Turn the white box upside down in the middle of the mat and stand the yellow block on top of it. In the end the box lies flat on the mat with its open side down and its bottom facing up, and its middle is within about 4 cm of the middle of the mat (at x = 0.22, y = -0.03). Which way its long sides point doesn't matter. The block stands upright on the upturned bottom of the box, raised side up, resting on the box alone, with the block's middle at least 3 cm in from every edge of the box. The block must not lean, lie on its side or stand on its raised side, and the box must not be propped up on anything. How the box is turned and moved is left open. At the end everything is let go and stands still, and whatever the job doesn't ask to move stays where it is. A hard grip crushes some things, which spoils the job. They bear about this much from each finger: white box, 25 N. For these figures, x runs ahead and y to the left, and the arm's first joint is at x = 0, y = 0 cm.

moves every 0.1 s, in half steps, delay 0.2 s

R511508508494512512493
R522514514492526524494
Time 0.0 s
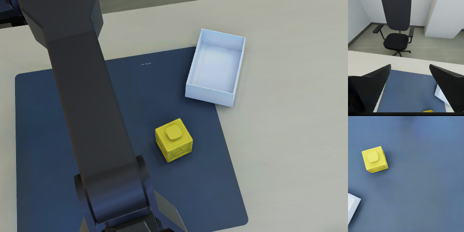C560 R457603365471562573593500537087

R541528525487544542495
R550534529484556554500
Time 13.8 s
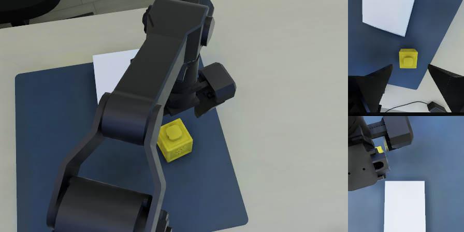C560 R502654333497600499588503548080

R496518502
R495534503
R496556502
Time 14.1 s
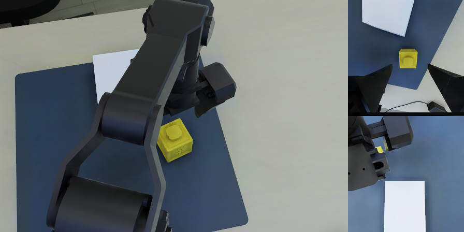C560 R502654333498600500588502548080

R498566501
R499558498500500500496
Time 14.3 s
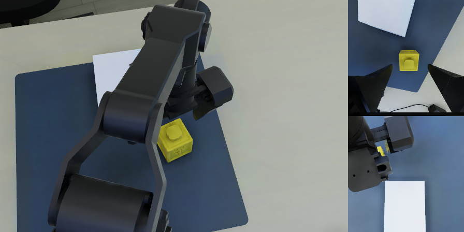C560 R501659333498600500588502548080

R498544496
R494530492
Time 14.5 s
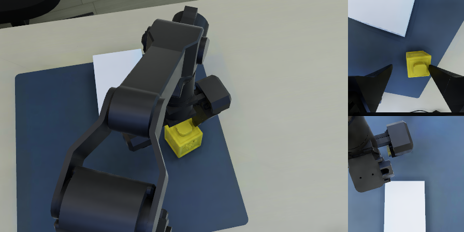C560 R502665334500600501588500548080

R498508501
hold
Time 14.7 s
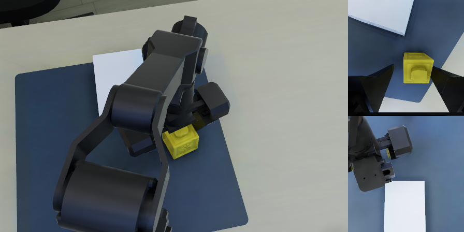C560 R501669332498600500588502548075

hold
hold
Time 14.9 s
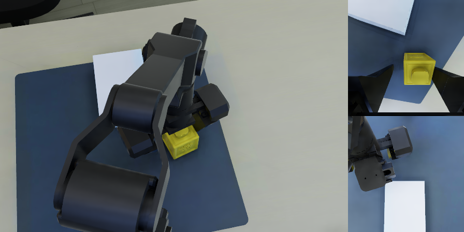C560 R501669332498600500588502548075

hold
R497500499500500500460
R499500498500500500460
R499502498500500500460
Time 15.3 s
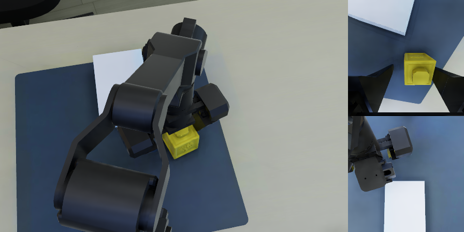C560 R501669332498600500588502548061

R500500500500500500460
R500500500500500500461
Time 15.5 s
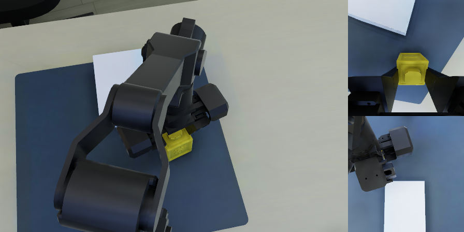C560 R501669332498600500588502548039

R502500499500500500461
R502500499500500500461
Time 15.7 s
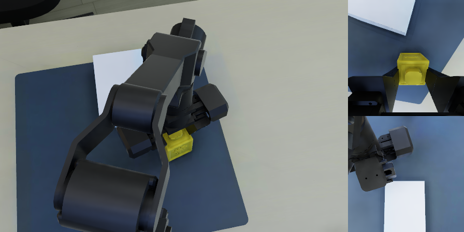C560 R501669332498600500588502548039

R501474506
R501450511500502500490
R487424537500510500490
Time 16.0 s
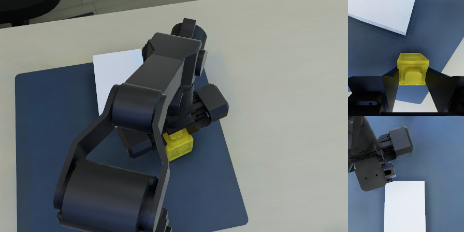C560 R501667333498600500588502548039

R471412560501516502490
R447428583503524501490
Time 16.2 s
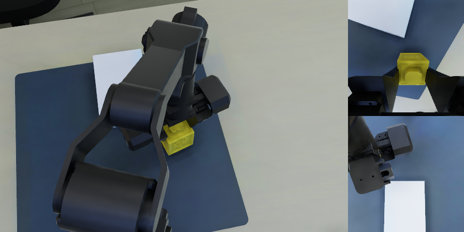C560 R500660335498600499589502546039

R432452589500526500490
R416482587500526500490
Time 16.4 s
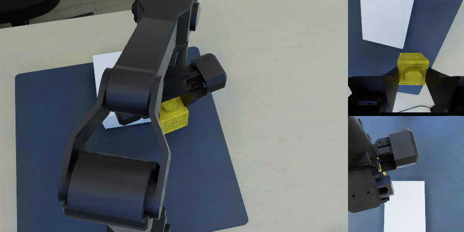C560 R496652343498600500592502539039

R412502580501526502490
R430518556498518501490
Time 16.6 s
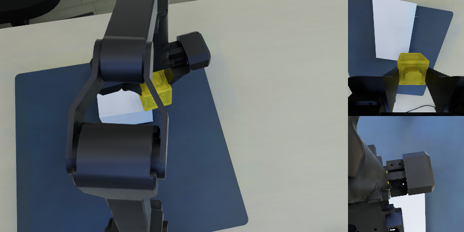C560 R487650352498600500595502530039

R451524537498512501490
R475524517
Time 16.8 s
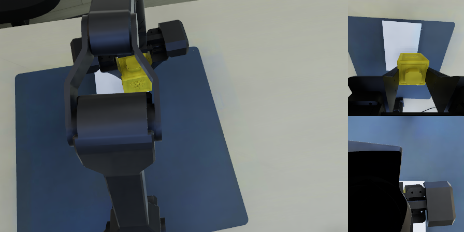C560 R479652359498600500597502523039

R486524507
R496514502500502500534
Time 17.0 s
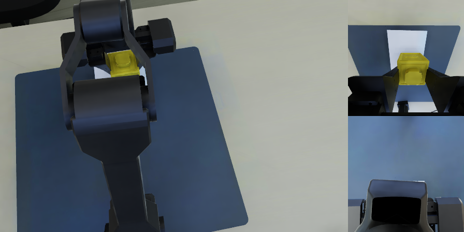C560 R476654361498600500598502521039

R498504501500500500534
R500500500500500500532
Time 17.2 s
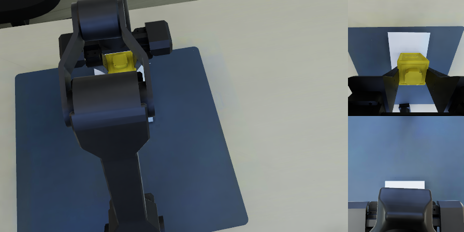C560 R475656361498600500598502521040

R500500500500500500512
hold
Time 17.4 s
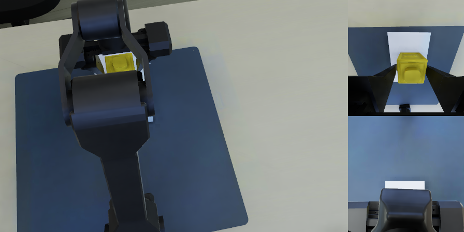C560 R475656361498600500598502521075

hold
hold
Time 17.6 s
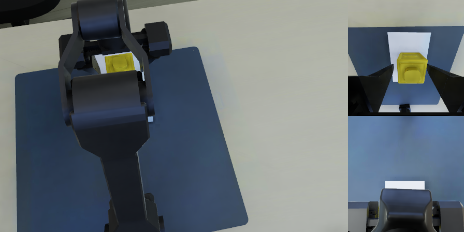C560 R475656361498600500598502521074

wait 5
R496498524
R492496548
R484500581
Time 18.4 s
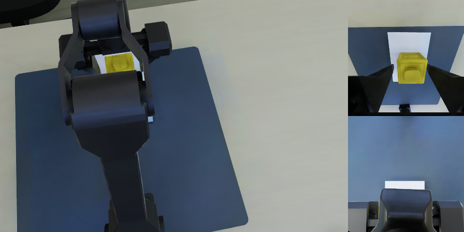C560 R475656362498600500598502521074

R479502603
R476534598500500500484
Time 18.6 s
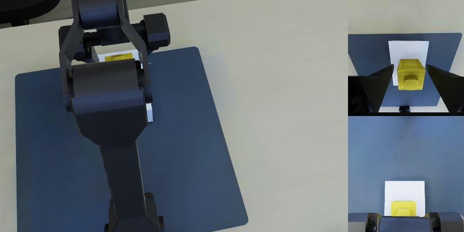C560 R474656370498600500598502521074

R480560583500502500484
R491560531
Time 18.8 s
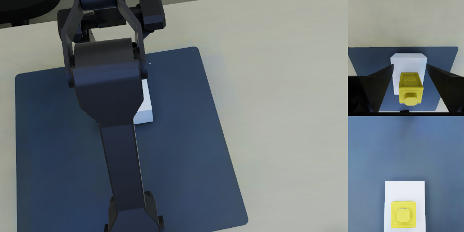C560 R471658380498600500598502521062

R501542488500500500505
R508520467500502500500
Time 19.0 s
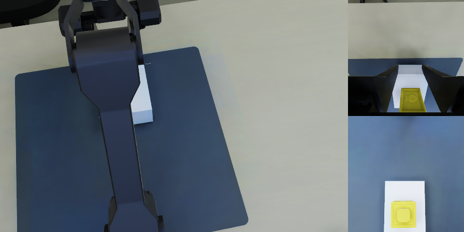C560 R470665385498600499598502520060

R511506468502504499500
R514498455503510501500
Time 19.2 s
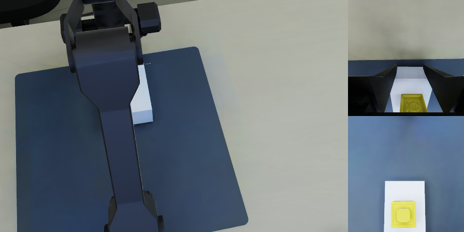C560 R471668381498600499598502520059

R516500441500516500500
R518502431498518501500
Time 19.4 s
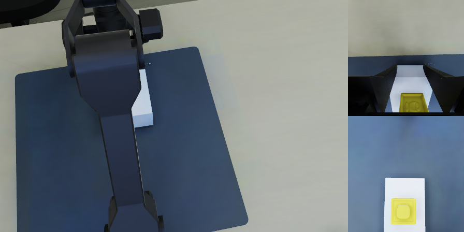C560 R472667378498600501598502518059

R518502431498518501500
R514500433500516500500
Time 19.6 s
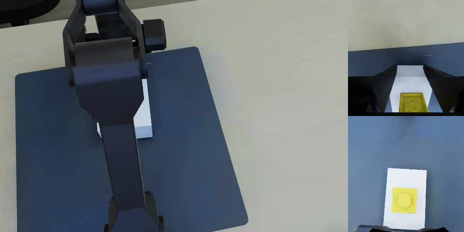C560 R474667370498600500599502511059

R512500434500516500500
R510500446500514500500
